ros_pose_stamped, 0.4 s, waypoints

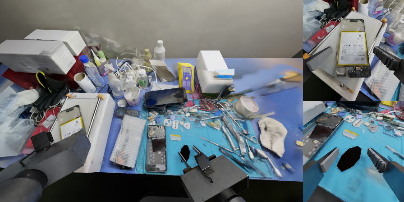R 476 -24 26, 67 30 -68, 40 -92 -1, 54. L 494 345 152, 59 36 -72, 51 -86 -1, 78. Camera 434 93 466, 50 4 -86, 3 -100 -3
right_pose: {position: {x: 0.4765, y: -0.0239, z: 0.0263}, orientation: {x: -0.897, y: -0.186, z: -0.391, w: 0.085}}
right_gripper: {position: 0.0539}
left_pose: {position: {x: 0.4935, y: 0.3446, z: 0.1516}, orientation: {x: -0.895, y: -0.244, z: -0.360, w: 0.101}}
left_gripper: {position: 0.0778}

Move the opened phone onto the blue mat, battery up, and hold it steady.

right_pose: {position: {x: 0.4754, y: -0.0219, z: 0.0239}, orientation: {x: -0.899, y: -0.189, z: -0.386, w: 0.088}}
right_gripper: {position: 0.0523}
left_pose: {position: {x: 0.4944, y: 0.3461, z: 0.1476}, orientation: {x: -0.895, y: -0.245, z: -0.359, w: 0.102}}
